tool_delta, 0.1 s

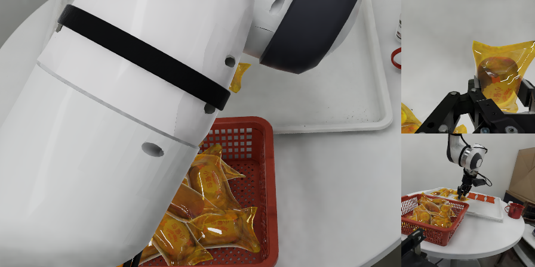R -67 785 802, -24 97 9, -36 -1 -93, 48. Camera 855, -9 76 64, 99 12 0

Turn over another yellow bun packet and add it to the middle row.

R500497501500500500460
